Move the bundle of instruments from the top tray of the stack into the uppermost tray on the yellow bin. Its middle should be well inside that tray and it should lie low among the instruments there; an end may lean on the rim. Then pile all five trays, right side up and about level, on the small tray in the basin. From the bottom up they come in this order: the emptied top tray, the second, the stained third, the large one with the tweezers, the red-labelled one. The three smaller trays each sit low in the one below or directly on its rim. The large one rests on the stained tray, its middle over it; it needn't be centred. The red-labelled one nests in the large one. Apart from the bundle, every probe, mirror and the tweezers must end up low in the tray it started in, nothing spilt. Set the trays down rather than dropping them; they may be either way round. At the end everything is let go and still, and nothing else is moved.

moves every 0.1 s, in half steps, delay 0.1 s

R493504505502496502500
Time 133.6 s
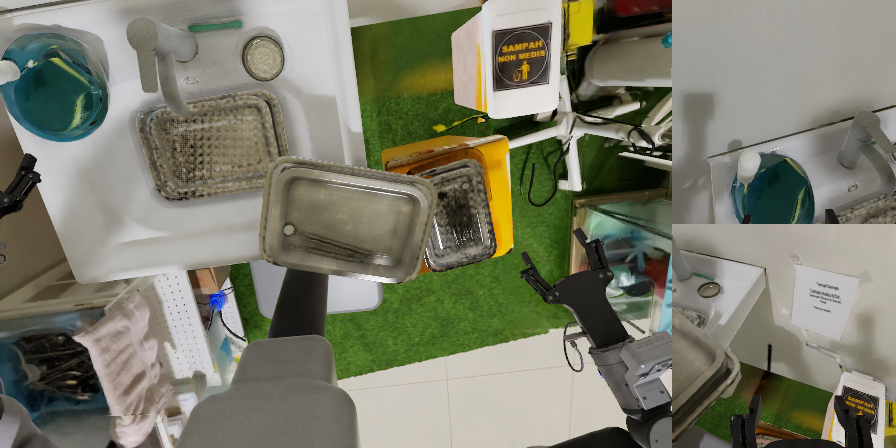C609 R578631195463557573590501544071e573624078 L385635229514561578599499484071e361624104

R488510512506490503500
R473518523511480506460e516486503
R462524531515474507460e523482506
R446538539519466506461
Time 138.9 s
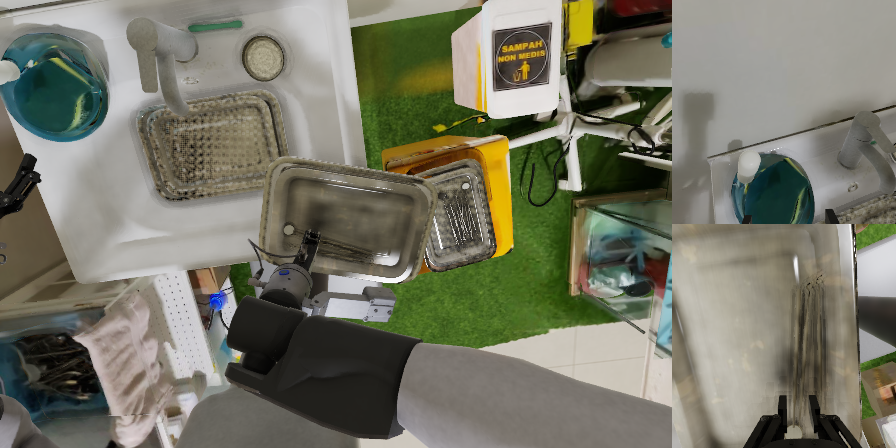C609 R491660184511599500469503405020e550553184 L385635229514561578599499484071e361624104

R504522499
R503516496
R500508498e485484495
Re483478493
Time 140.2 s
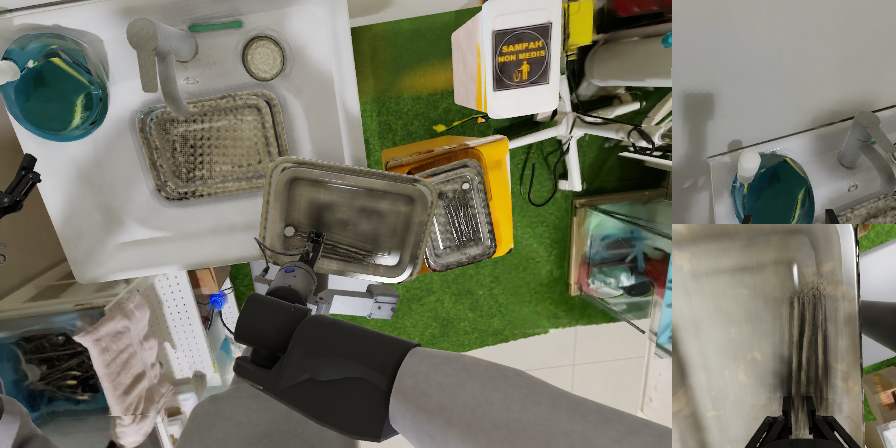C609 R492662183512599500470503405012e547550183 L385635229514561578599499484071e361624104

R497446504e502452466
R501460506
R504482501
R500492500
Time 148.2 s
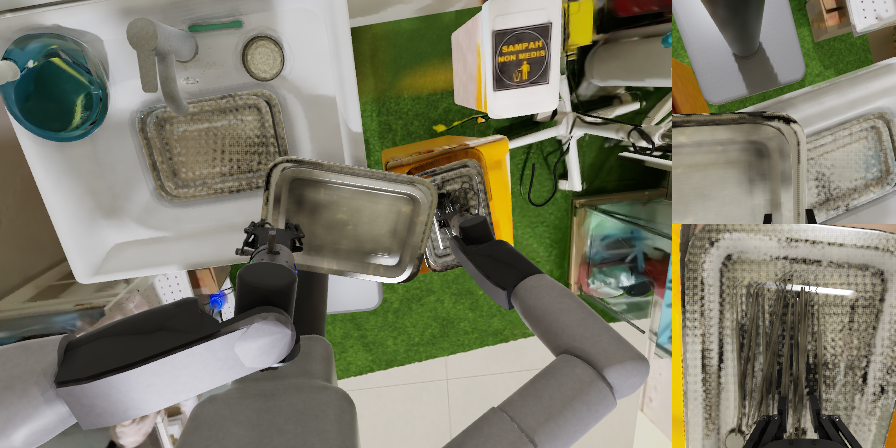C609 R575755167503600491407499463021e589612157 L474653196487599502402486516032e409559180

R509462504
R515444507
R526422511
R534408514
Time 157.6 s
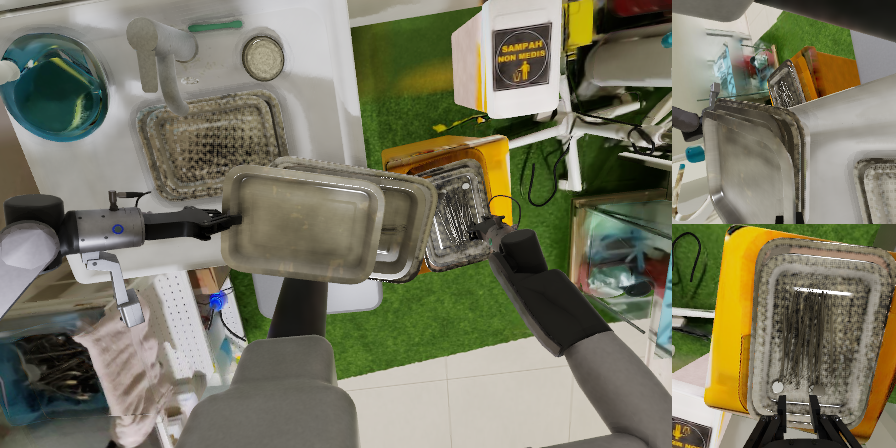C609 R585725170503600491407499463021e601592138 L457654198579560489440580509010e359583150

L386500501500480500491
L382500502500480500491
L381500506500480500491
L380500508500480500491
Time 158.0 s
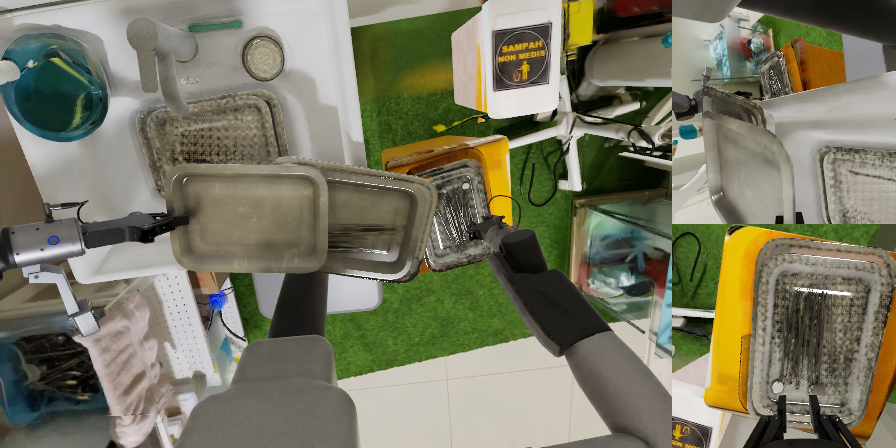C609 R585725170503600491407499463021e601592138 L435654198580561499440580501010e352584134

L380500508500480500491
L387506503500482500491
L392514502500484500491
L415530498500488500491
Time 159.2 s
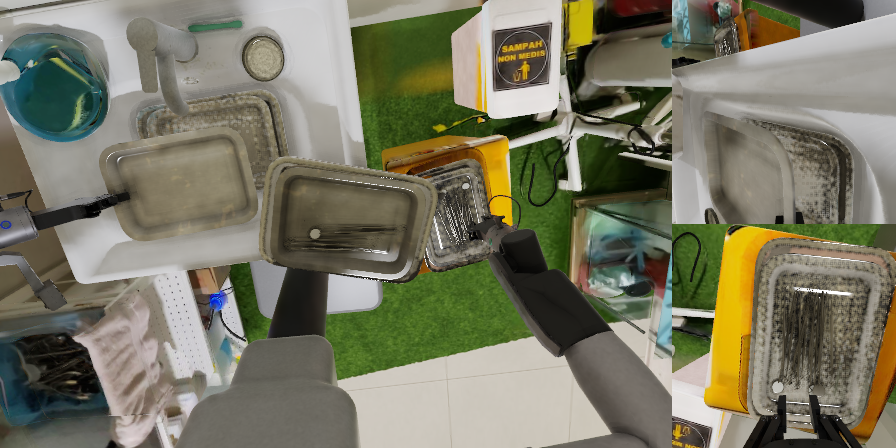C609 R585725170503600491407499463021e601592138 L403677204572569511432573491010e352589132

L517566542
L517560538
L518552532
L514536521
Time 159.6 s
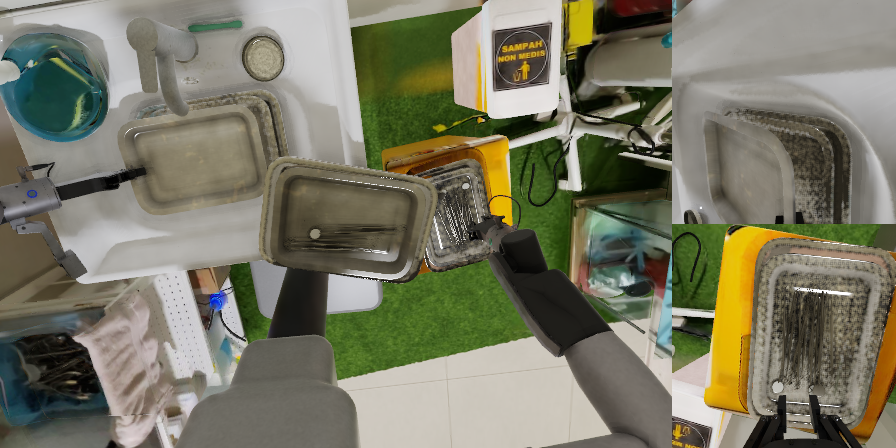C609 R585725170503600491407499463021e601592138 L407689213571570510431572492010e357593145

L510526512
L505514505
L502506500
hold
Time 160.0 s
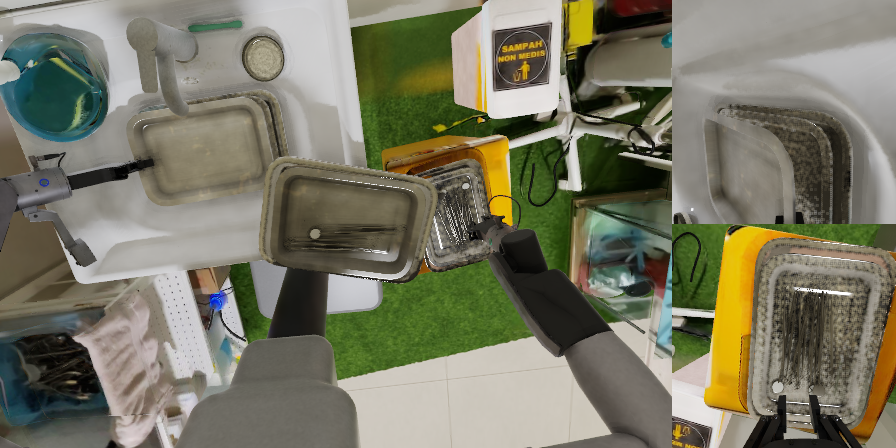C609 R585725170503600491407499463021e601592138 L408693215571570510431572491010e359596149

hold
L504510501500500502491
L508516500
L514522501500500502491
L516524501
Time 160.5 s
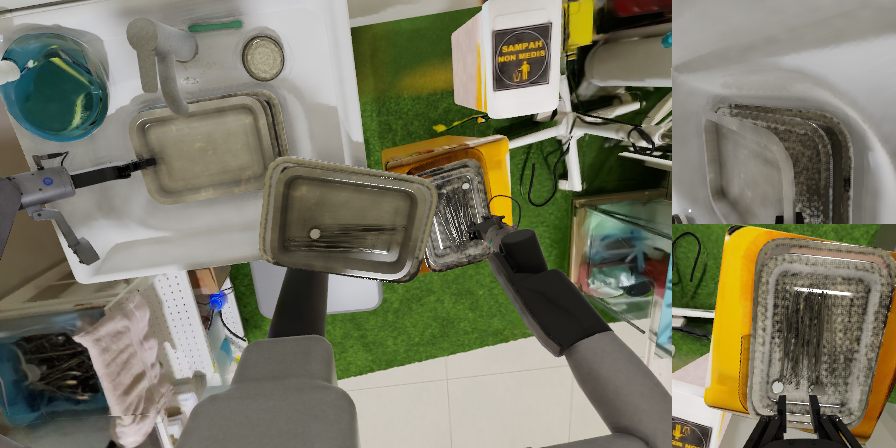C609 R585725170503600491407499463021e601592138 L409694215570570510430571491010e360597150

L513520498498500502491
L508514500
L504508501
L502504498
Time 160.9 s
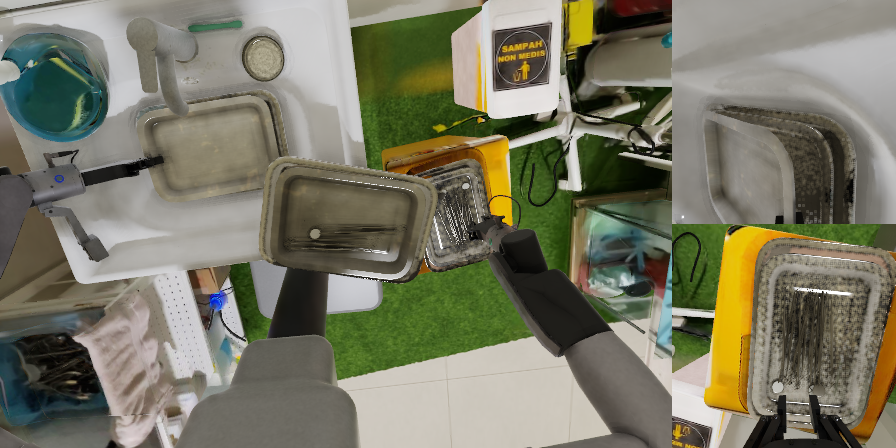C609 R585725170503600491407499463021e601592138 L411698216570571510430570491010e361598151

L500502498500500502514
L500502500500500502510
L500500500502500500508
hold
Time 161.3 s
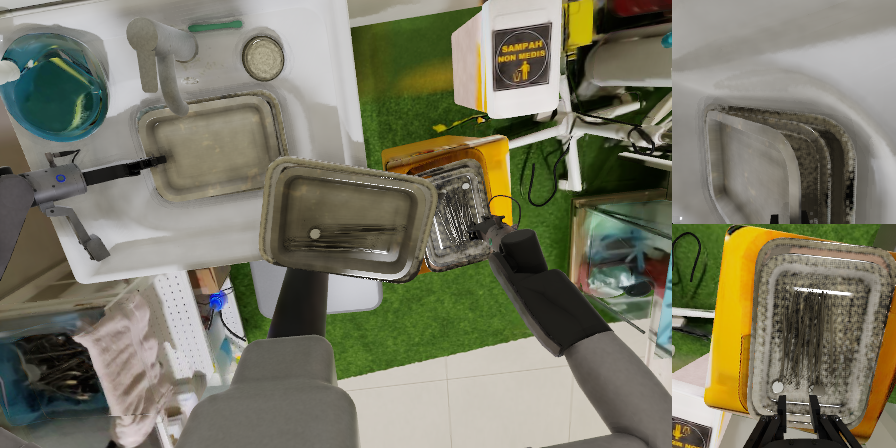C609 R585725170503600491407499463021e601592138 L411698215569571510429570490019e361598152

hold
hold
hold
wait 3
L500504500499500506500
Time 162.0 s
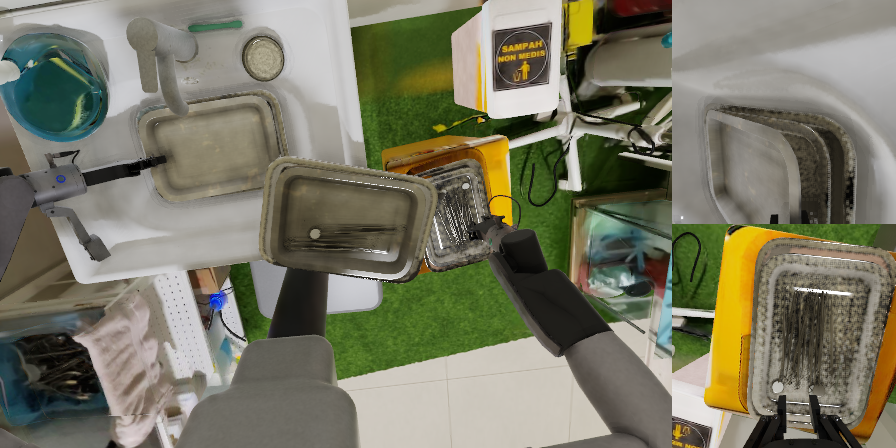C609 R585725170503600491407499463021e601592138 L411698216569571510429570491019e361598151

L498506500498500510500
L498504500497500518500
L496506501495500526500
L498504502496502530500
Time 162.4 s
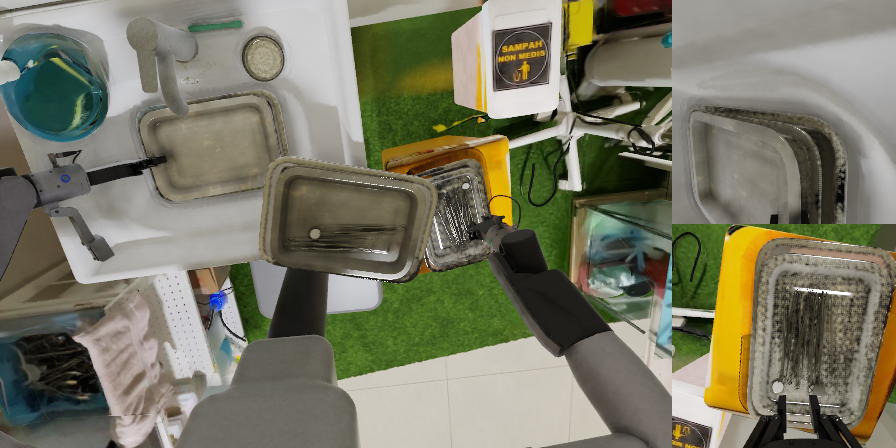C609 R585725170503600491407499463021e601592138 L410700215561579509422562489019e361596151

L498506502496500532500
L500506502496500532500
L502506500496502532500
L502506500497502528500
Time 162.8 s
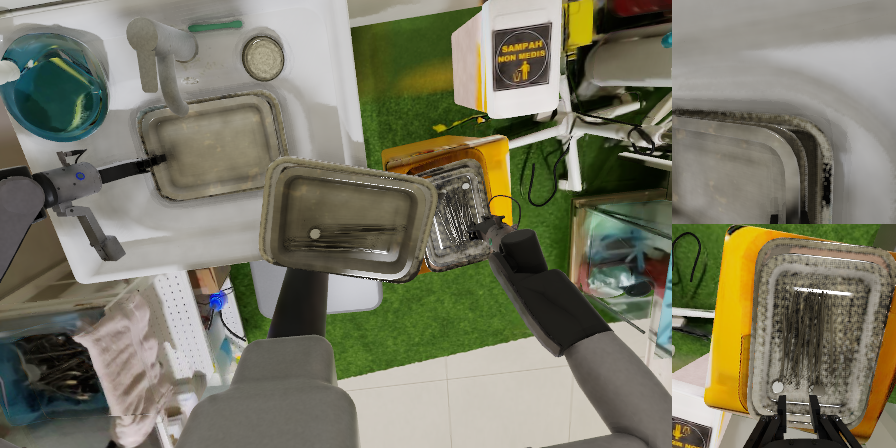C609 R585725170503600491407499463021e601592138 L408702215540591506410541487019e361593153

L504504501498502524500
L502504500498502520500
L502502500499502516500
L498500500498500512500
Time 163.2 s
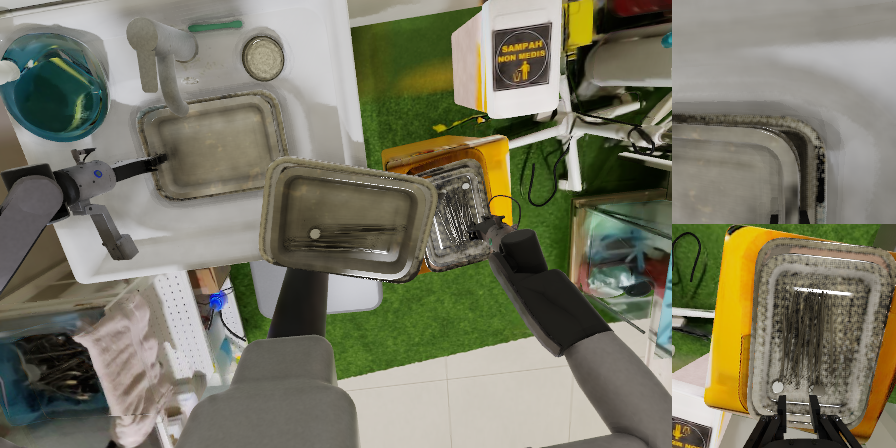C609 R585725170503600491407499463021e601592138 L407703215524597505404525486019e363591156

L496500499498500510500
L492496500499502508500
L492492499
L492478500
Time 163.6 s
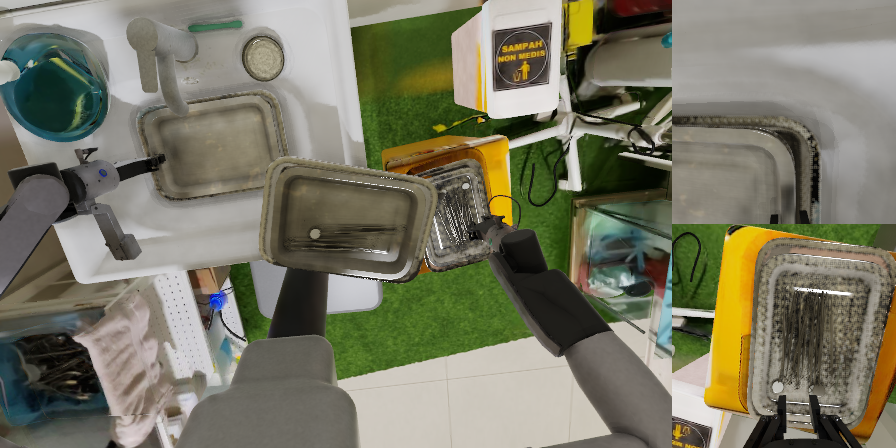C609 R585725170503600491407499463021e601592138 L406703215518598503403519486019e364590157

L490466498
L505444497502502502500
L519430495502504502500
L552418493502510502511e496476491
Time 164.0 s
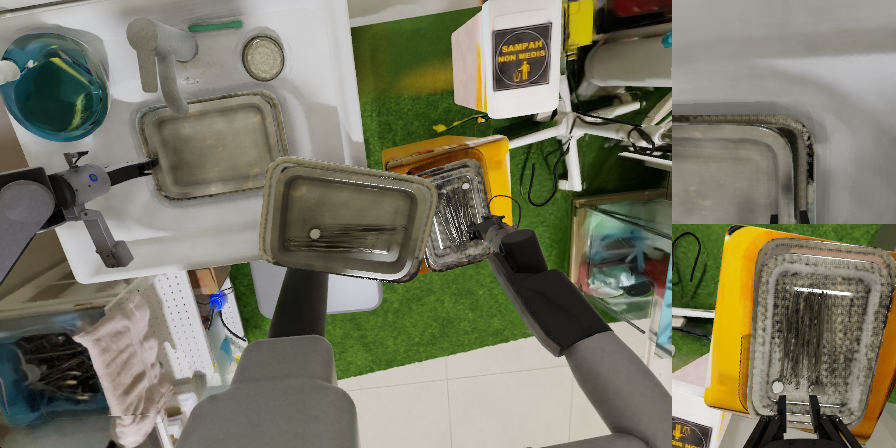C609 R585725170503600491407499463021e601592138 L406695214517599503402517487019e362586155

L573414491502516502511e504476503
L596412487500520502508
L598412488501520504500
L600412490501520504500
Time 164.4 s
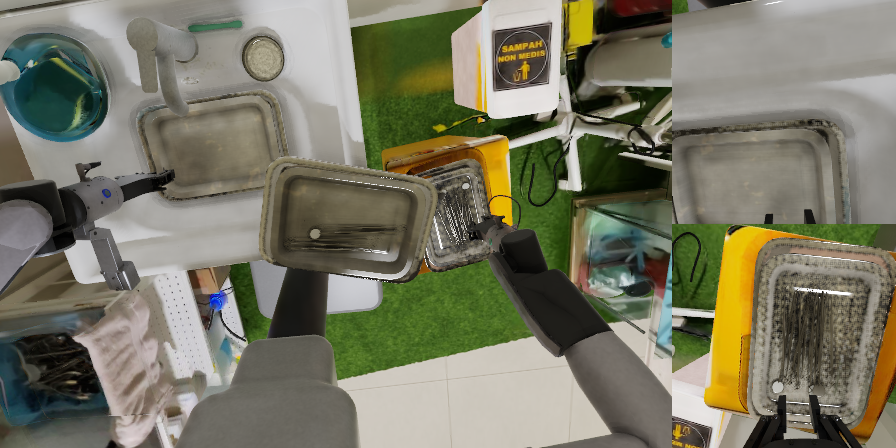C609 R585725170503600491407499463021e601592138 L421679211515599500401515497030e364580157

L598412488501520504500
L598416488503520505500
L598420486503518507500e555450541
L600436478504514513500
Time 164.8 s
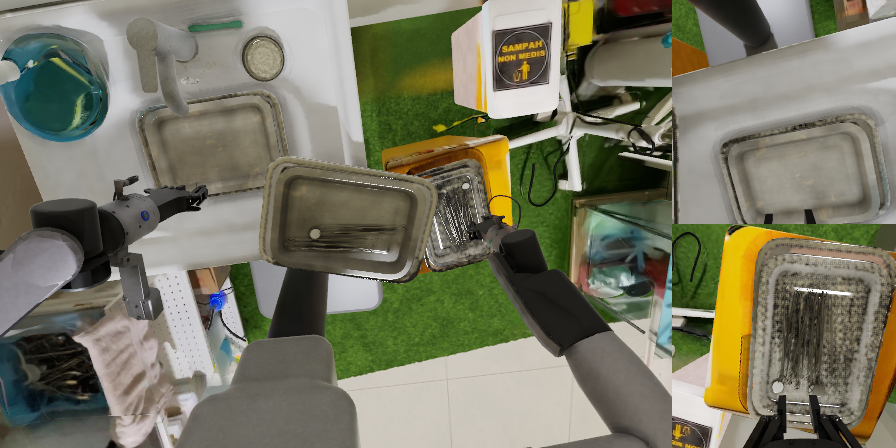C609 R585725170503600491407499463021e601592138 L441662208512599498401512509030e373570164

L601452472505512519500
L601472460503508525500
L602484456505506527500e643430543
L591498462506504523500e641438528
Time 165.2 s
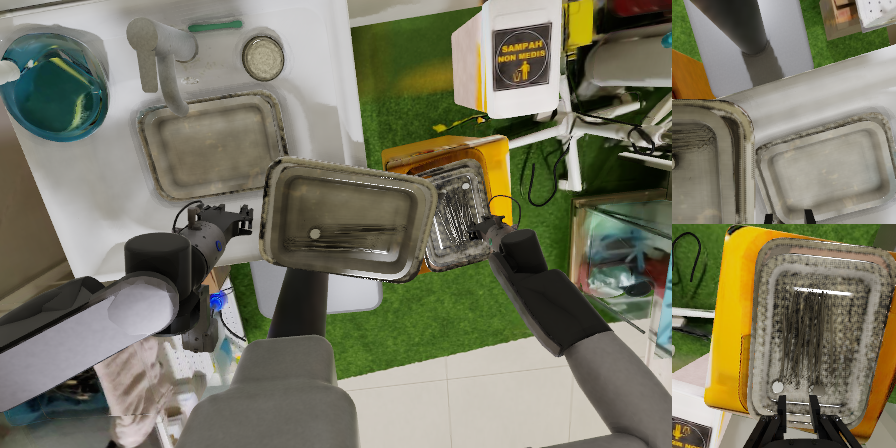C609 R585725170503600491407499463021e601592138 L461654200498600499401498513030e391561173

L571506477506504521500
L545512488502502513500
L532512494e555480498
L513508498e532478494
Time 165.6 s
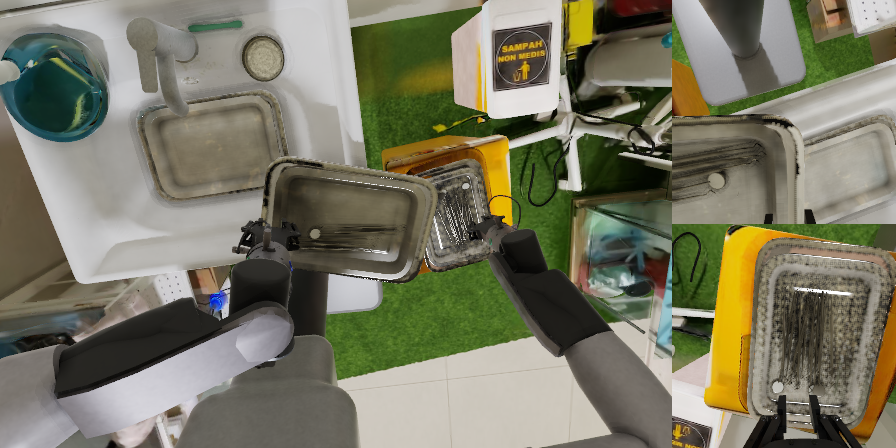C609 R585725170503600491407499463021e601592138 L474655195488599501402487515030e411554178

L501500506
L499498504
hold
hold
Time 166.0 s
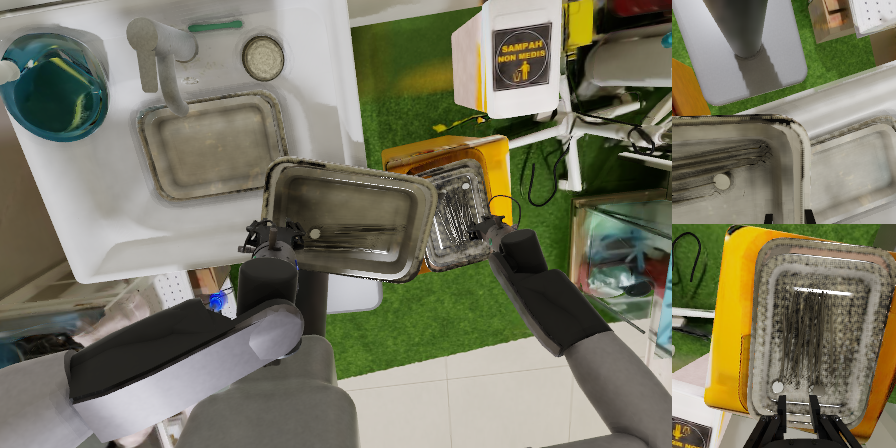C609 R585725170503600491407499463021e601592138 L475655196487599502402487515030e414552177

hold
L500508500
L498516500
L496528499
L496536497e515504505
L499534494e520504504
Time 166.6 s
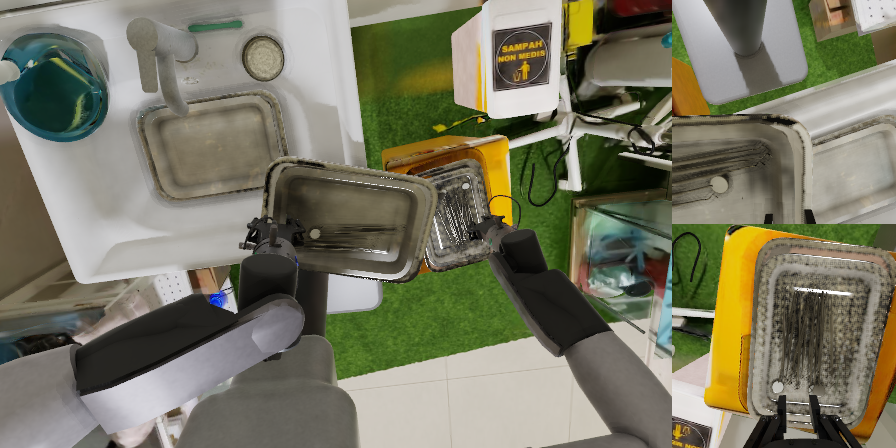C609 R585725170503600491407499463021e601592138 L474659196487599502402487515030e415553178

L498524498
L509516498
L515510497
L514508499
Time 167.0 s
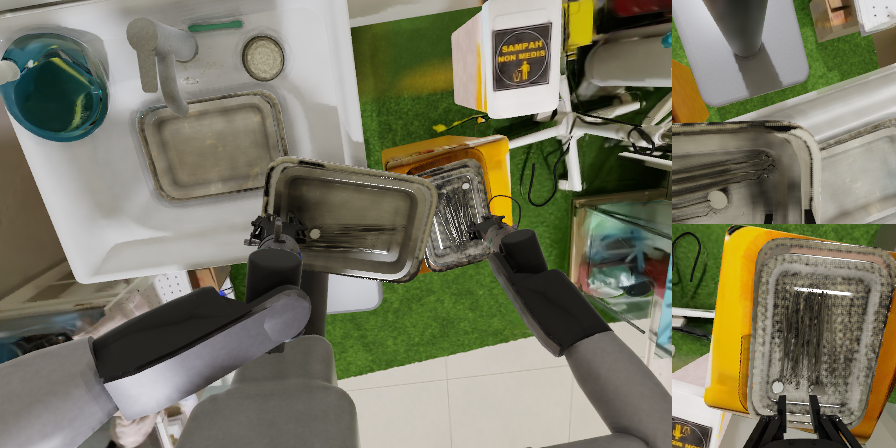C609 R585725170503600491407499463021e601592138 L475663195487599502402487515030e418554178

L513506498
L509504498
L506502499
L504502499500500500469
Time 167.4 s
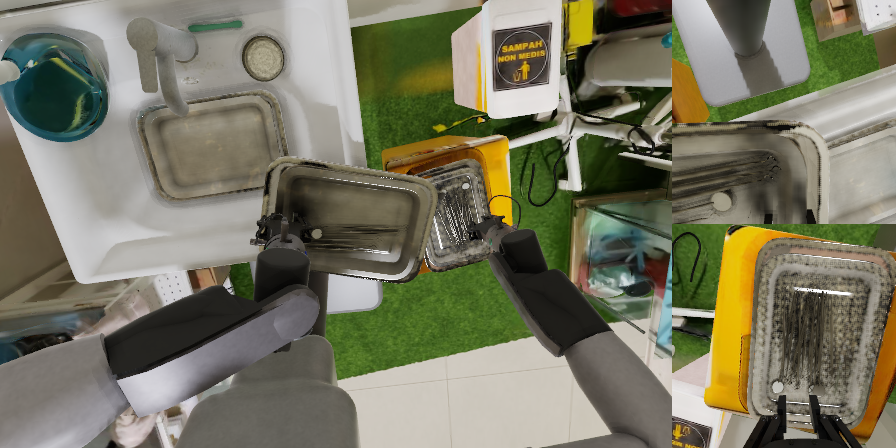C609 R585725170503600491407499463021e601592138 L477664195486599502402486515030e420554179

L504502499500500500469
L504502499500500500480
L502502498500500500480
L502502498500500500480
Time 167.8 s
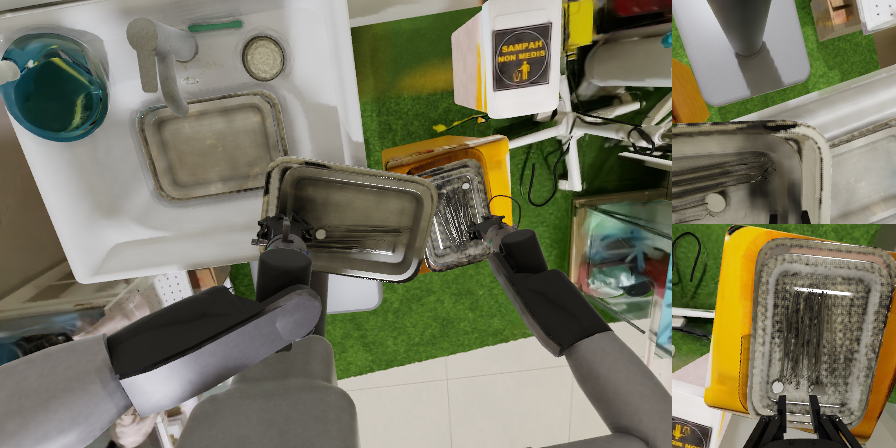C609 R585725170503600491407499463021e601592138 L477664195486599502402486515021e420554179

L502492498
L500480498499500504490
L502468500501500506490
L503464505503500507490
L499470504
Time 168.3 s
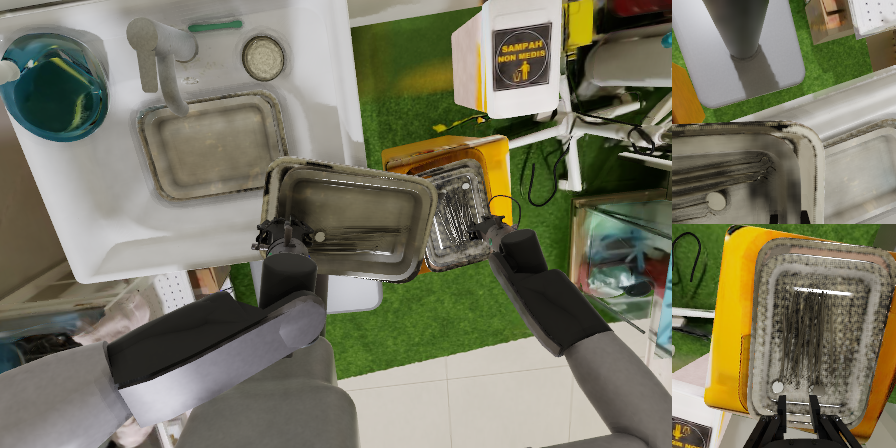C609 R585725170503600491407499463021e601592138 L477661194483599502403483515020e421553178

L497478504502502502490
L480488507
L466494508
L453498510e474480487
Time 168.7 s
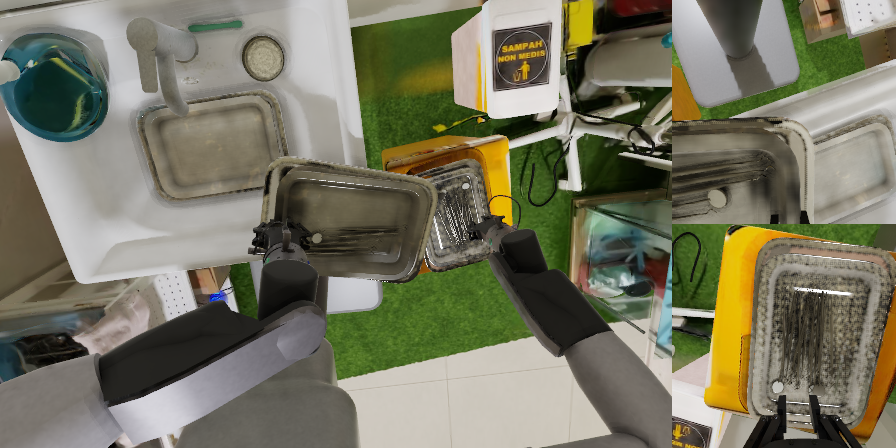C609 R585725170503600491407499463021e601592138 L475656195482598503403481516019e420550176

L450500509e474478485
L449500511
L451502509
L470510507
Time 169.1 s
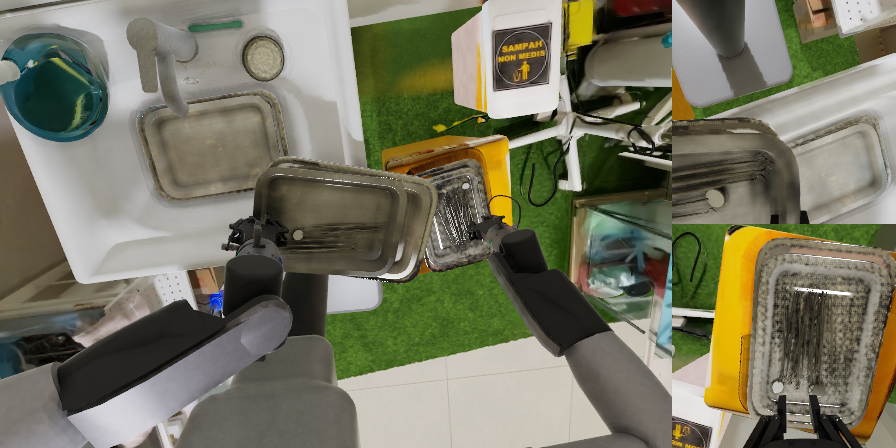C609 R585725170503600491407499463021e601592138 L467656196482598503403482516019e415547174

L485516503498498498490
L496516499
L496510499
L496508499500500500514
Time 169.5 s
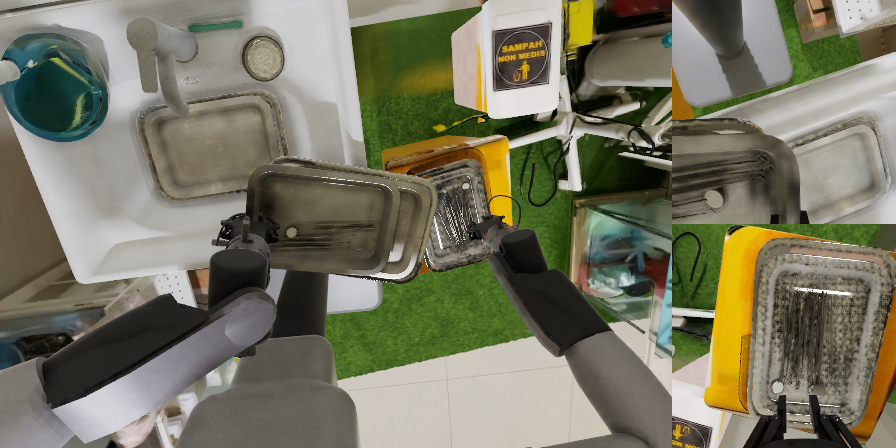C609 R585725170503600491407499463021e601592138 L464658197483599502403483515019e412548174

L496506499500500500509
L496504499500500500507
hold
hold
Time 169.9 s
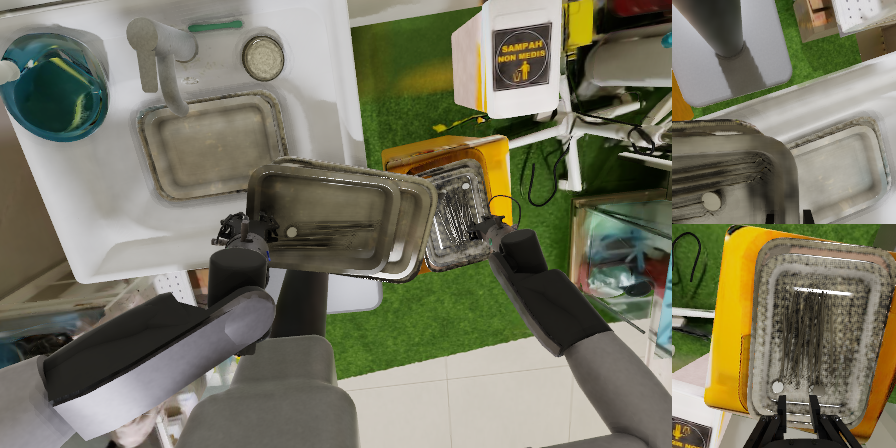C609 R585725170503600491407499463021e601592138 L463659197483599502403483515027e410548174

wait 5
L500500500498500489500
L500500500497500481500
L498500500493500462500
L500500500491500448500
L496500499490496443500
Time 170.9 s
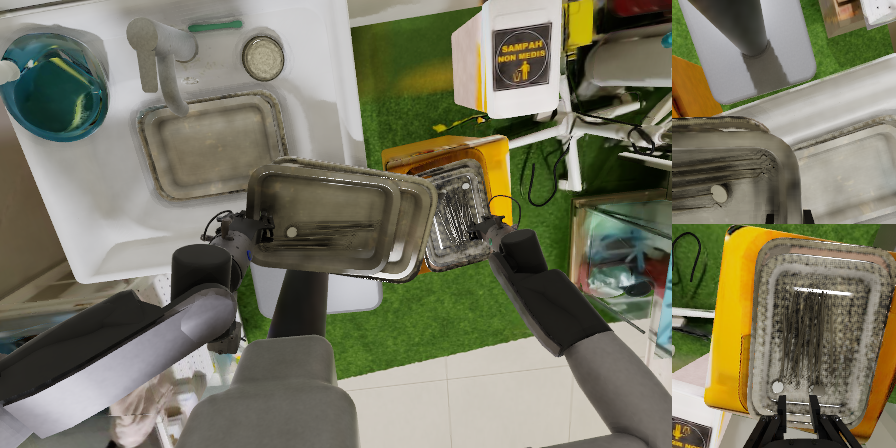C609 R585725170503600491407499463021e601592138 L464659198504600500402504517027e399551172

L501500496488498443500
L503504496488498445500e391588461
L505506497488496447500e407594462
L511506496490496445500
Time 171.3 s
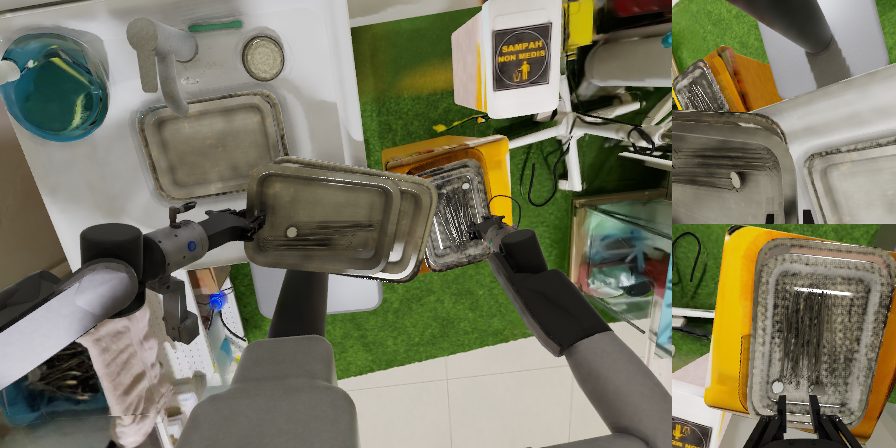C609 R585725170503600491407499463021e601592138 L465659197542590493411543516027e376565165

L509508498490498447500
L506508499490498457500
L504508503492496468500
L502504500497498483500
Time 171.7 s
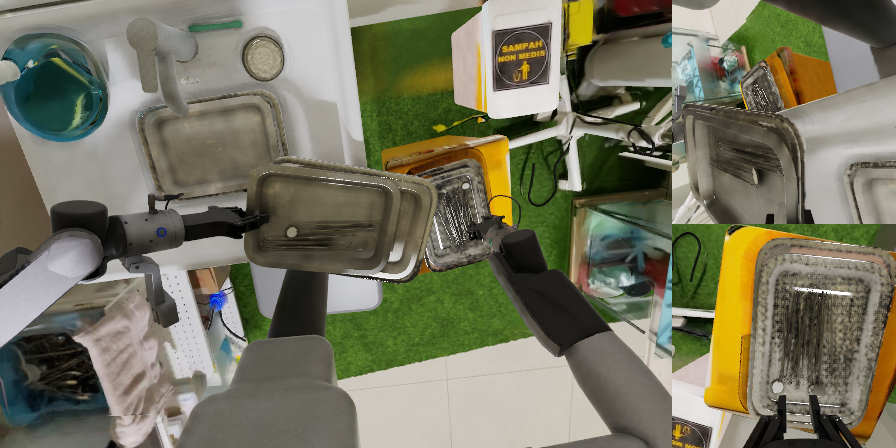C609 R585725170503600491407499463021e601592138 L468660197570571489431571512027e366579160

hold
L502496502500500498473
L502496502500500498473
L500498502500500500484
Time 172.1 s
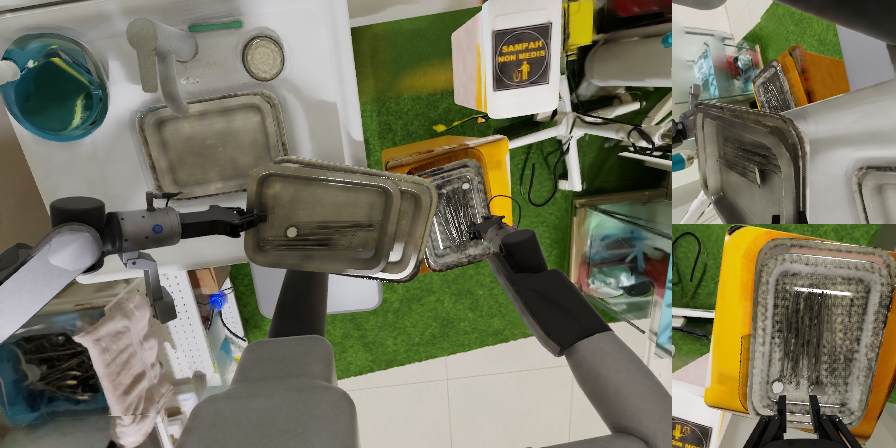C609 R585725170503600491407499463021e601592138 L468661197573567489434574511016e365582159

L498500502500500500491
L498500502500500500491
L498500502500500500491
L497496504498500498491
L497492504497500493491
L493484505498500487491
